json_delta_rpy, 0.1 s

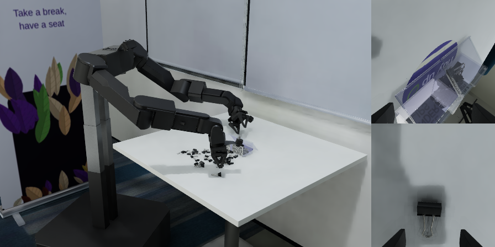R 605 -182 60, 12 5 -99, 34 -94 0, 40. L 598 263 58, 40 -72 -56, 62 -24 75, 60. Camera 987 -1670 802, -32 88 -34, 94 34 0

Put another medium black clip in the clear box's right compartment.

{"right": {"position": {"x": -1.4, "y": -0.3, "z": -7.1}, "rotation": {"roll": -0.1, "pitch": 0.1, "yaw": -2.1}, "grip": 0.41}, "left": {"grip": 0.61}}
